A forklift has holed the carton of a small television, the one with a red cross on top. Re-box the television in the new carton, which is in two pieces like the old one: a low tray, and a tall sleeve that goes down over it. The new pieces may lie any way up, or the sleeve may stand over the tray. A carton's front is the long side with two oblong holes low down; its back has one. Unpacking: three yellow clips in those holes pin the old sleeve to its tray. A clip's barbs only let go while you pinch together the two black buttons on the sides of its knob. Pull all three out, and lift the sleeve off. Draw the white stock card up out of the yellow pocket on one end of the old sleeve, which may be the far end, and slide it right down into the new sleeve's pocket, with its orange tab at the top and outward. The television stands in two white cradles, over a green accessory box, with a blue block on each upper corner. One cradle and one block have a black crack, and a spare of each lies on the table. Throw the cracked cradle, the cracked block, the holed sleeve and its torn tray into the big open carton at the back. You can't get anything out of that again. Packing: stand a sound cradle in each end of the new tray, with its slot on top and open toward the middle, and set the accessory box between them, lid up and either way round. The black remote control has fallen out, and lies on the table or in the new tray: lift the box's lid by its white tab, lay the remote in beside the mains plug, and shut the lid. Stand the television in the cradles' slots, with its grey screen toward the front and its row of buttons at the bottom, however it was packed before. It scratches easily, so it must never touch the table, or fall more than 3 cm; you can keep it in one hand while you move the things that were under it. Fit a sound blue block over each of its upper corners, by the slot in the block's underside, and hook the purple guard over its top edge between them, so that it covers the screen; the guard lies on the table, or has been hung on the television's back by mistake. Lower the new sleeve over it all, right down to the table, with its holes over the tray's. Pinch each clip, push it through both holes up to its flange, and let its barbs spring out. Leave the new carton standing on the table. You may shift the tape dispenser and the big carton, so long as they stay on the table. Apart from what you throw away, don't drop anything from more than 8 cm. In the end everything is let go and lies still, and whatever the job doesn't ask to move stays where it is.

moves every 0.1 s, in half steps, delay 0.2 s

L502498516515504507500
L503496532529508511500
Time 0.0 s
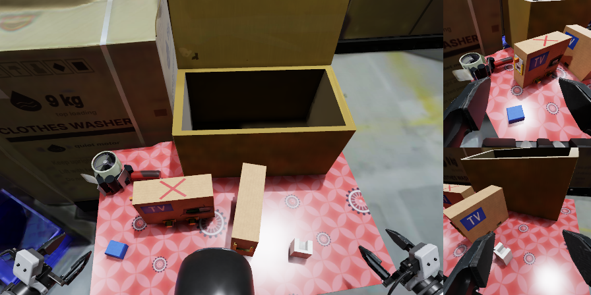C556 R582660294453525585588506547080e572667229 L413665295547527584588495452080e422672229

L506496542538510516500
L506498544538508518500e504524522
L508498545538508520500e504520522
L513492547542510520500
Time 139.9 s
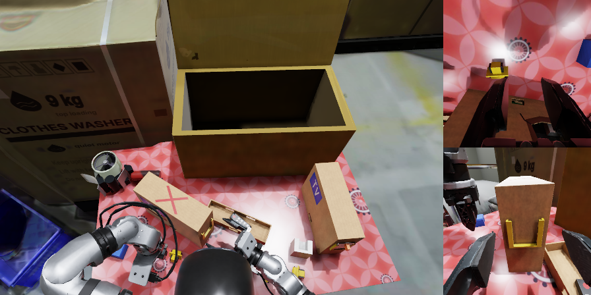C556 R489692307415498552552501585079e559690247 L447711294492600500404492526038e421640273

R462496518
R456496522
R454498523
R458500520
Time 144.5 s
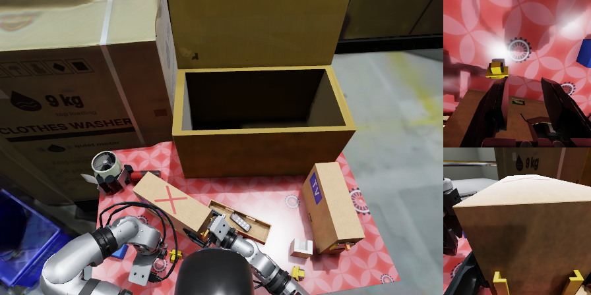C556 R472692316414500552552500586072e546695261 L447711294492600500404492526038e421640273

R500408498
R500408496
R500412496
R500414496
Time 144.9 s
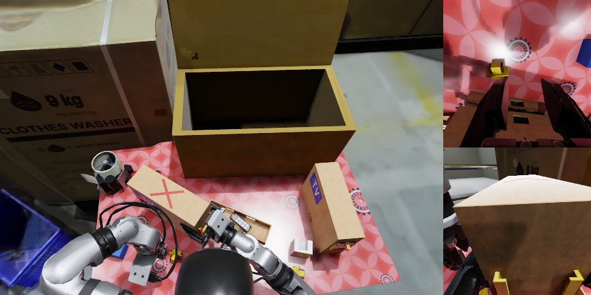C556 R471680317414500551551499586072e546693266 L447711294492600500404492526038e421640273

R500416496
R502418496
R502420496
R504420498
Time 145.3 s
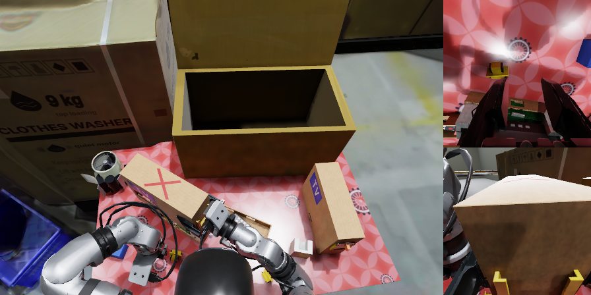C556 R471665317414499551551498586072e543690275 L447711294492600500404492526038e421640273

R504422498
R504424500
R504428500
R511434511500500502490
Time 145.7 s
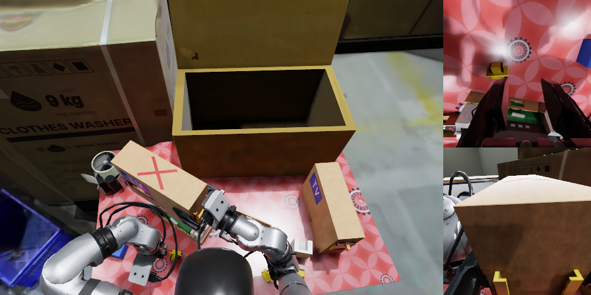C556 R471650316414497551551498586072e534684285 L447711294492600500404492526038e421640273

R514436519505500506490
R525432534509502505490e545446534
R530422543511502507490e561438532
R539414550513502507490
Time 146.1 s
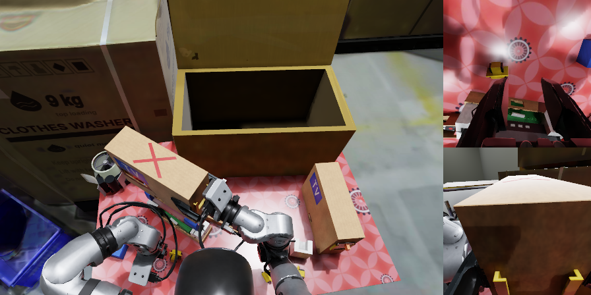C556 R473637319414495551552495585072e531673294 L447711294492600500404492526038e421640273

R541410550513500507490
R554424563510510501490
R557438565508514499490
R554450561508514497490
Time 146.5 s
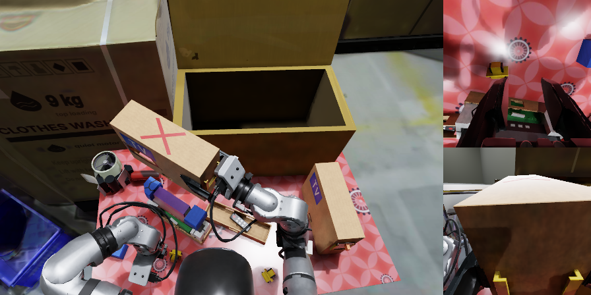C556 R479625326415491552552489584072e540664297 L447711294492600500404492526038e421640273

R556458563508518495490
R560464562507518493490
R562466562507520491490
R544472542508514495490
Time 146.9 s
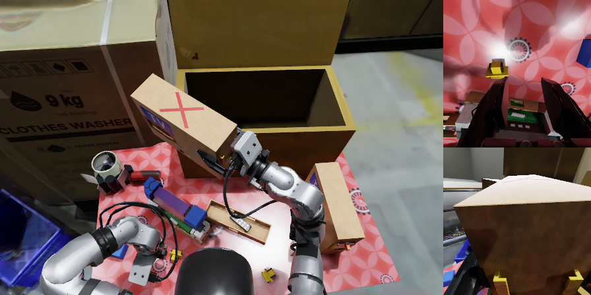C556 R488619337419493558559484579072e547655297 L447711294492600500404492526038e421640273

R544472540507514493490
R552470543509516491490
R568464558511522487490
R548470540507514493490
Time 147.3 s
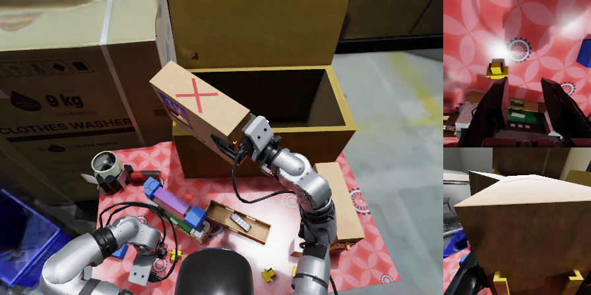C556 R496617346424498565564479574072e551650296 L447711294492600500404492526038e421640273

R552474539507516491490
R558472543509518489490
R569466550511522487490
R554470537509516491490
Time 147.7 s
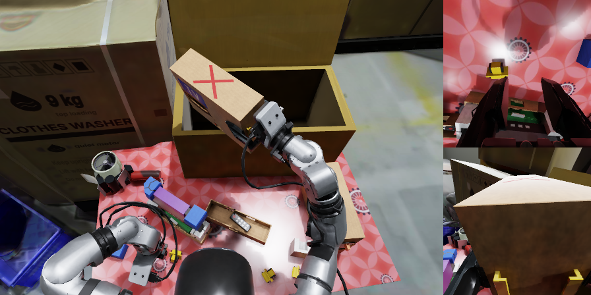C556 R505615354430502572569472567072e553645295 L447711294492600500404492526038e421640273

R549476529509514491490
R545478524509512491490
R542474522509512493490
R536474517508510495490
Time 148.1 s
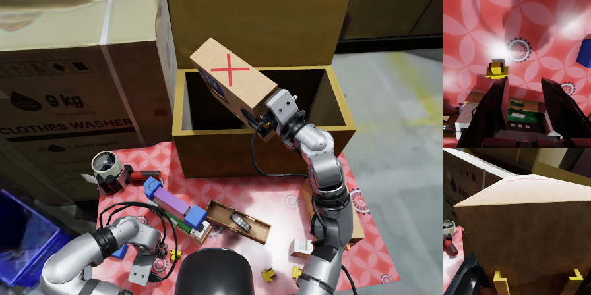C556 R514614362438506578572464559072e554640294 L447711294492600500404492526038e421640273

R531476513508510495490
R527476509508508497490
R523474506508506497490
R520474504508506497490
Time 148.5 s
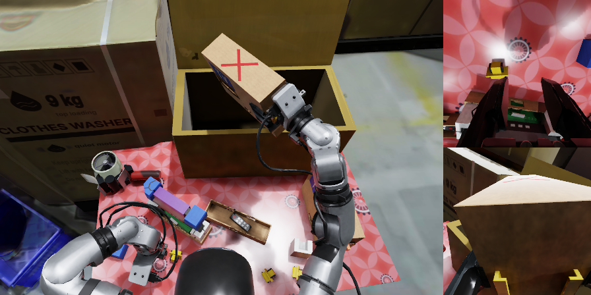C556 R518614365442507581573462556072e554638293 L447711294492600500404492526038e421640273

R520474504508506497490
R520474504508506497490
R518474502508504499490
R514474499508504501490
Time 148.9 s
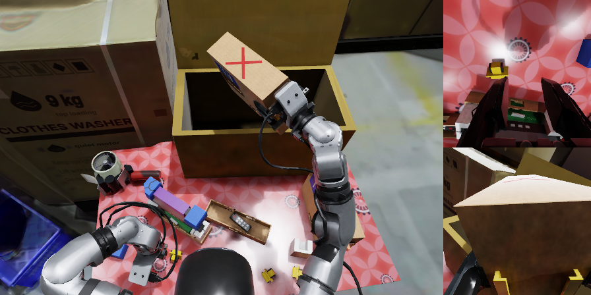C556 R521614367445509583574459554072e554637293 L447711294492600500404492526038e421640273

R510474497506502501490
R508474495506502501490
R508474495506502501490
R505476493508500501490
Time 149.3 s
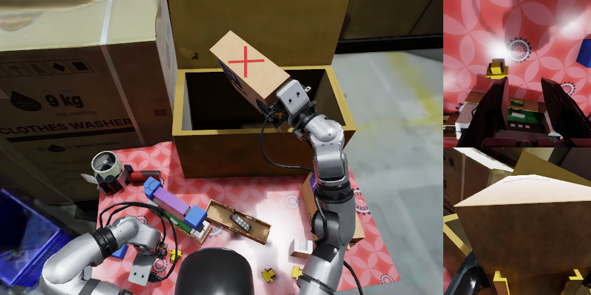C556 R522614367445509583574459553072e553637293 L447711294492600500404492526038e421640273

R505476493508500501490
R505474493508500501490
R506476495506502503490
R508478495506502503490
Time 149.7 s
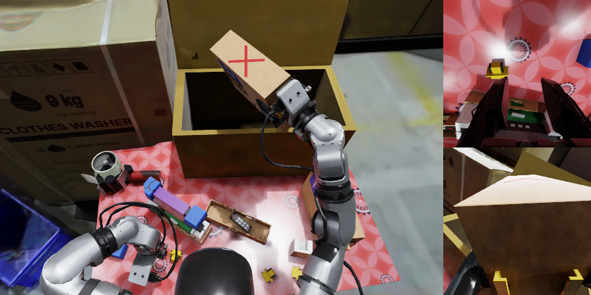C556 R522614367445509583574458553072e553637293 L447711294492600500404492526038e421640273

R508478495506502503490
R505478493506500501490
R506478495
R506478495
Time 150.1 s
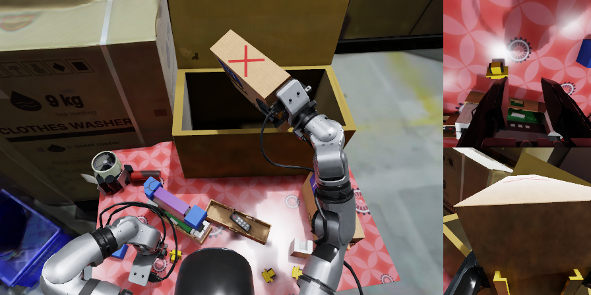C556 R522614367446508583574458552072e553637293 L447711294492600500404492526038e421640273

R508478495506502503490
R506476495506500501490
R505476493506500501490
R508478495506502503490
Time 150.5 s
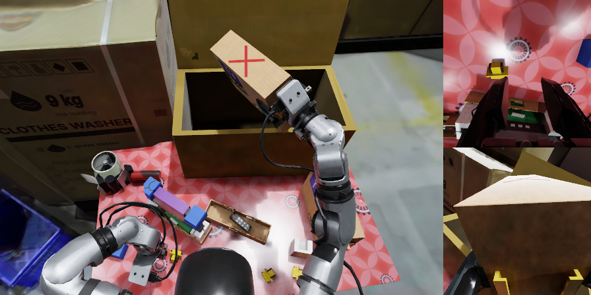C556 R522614367445509583574458553072e553637293 L447711294492600500404492526038e421640273

R505476493506502503490
R506476495506500503490
R506478495
R506476495506500503490
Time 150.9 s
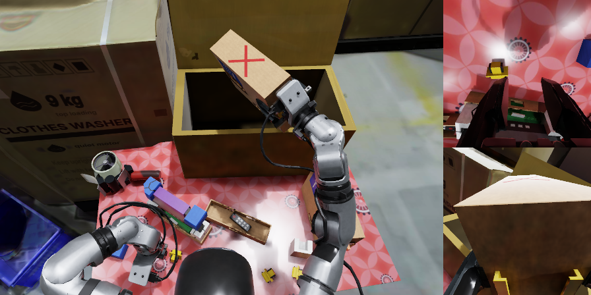C556 R522614367446508584574458552072e553637293 L447711294492600500404492526038e421640273

R503476494506500501490
R503476494506500501490
R503476494506500501490
R505474493506502501490
R505474493508502503490
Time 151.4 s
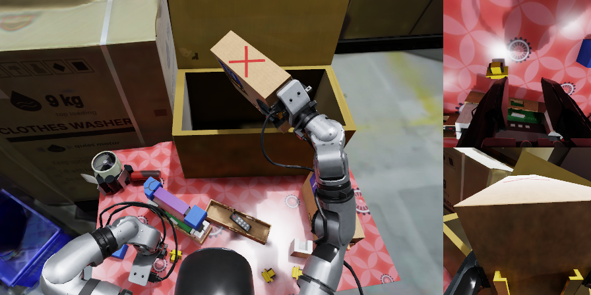C556 R522614367445509583574458553072e553637293 L447711294492600500404492526038e421640273

R504482496506502501514
R504484496504500502509
R506486497502500502507
R506488497
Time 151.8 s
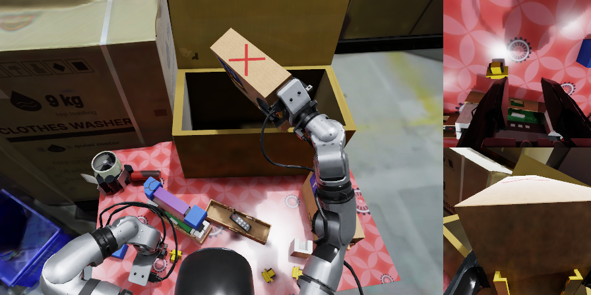C556 R522613367446507584574457552075e553636293 L447711294492600500404492526038e421640273

R504488498
R504488498
R504488498
R504488498
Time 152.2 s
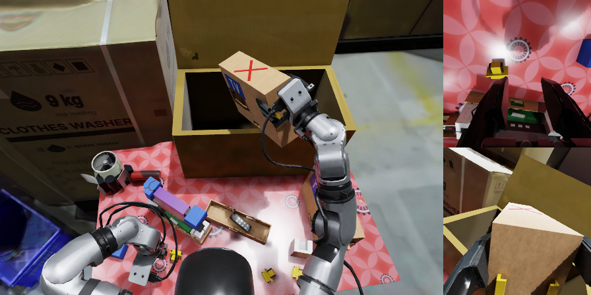C556 R522612367445507583574458552079e553636293 L447711294492600500404492526038e421640273

R504488498
R504488498
R504490498
R502492498
R502496498
R502496500
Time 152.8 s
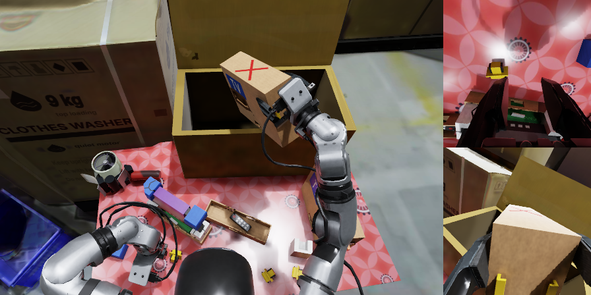C556 R522612367446507584574457552079e553636293 L447711294492600500404492526038e421640273

hold
hold
hold
hold
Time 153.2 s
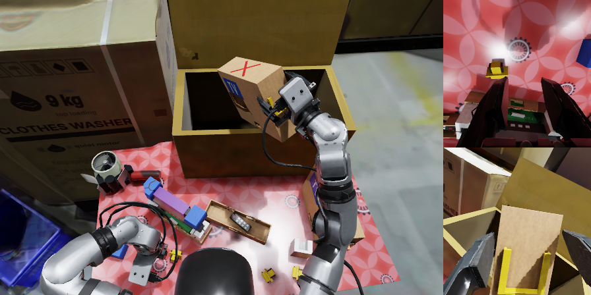C556 R522611367446506584574457551079e553636293 L447711294492600500404492526038e421640273

hold
hold
hold
hold
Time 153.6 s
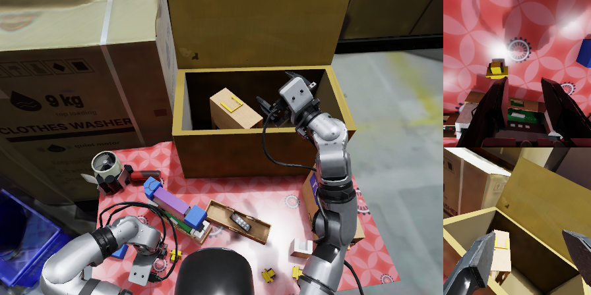C556 R523611367446506584575457551079e553636293 L447711294492600500404492526038e421640273

hold
hold
hold
hold
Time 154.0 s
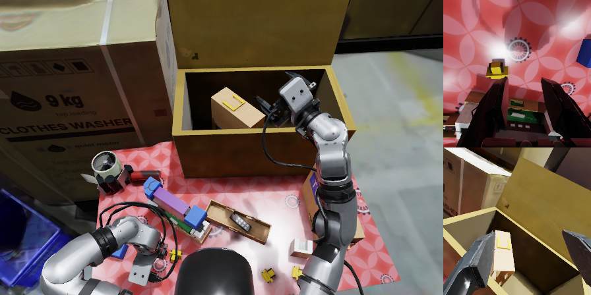C556 R523611367446506584575457551079e553636293 L447711294492600500404492526038e421640273

hold
hold
hold
hold
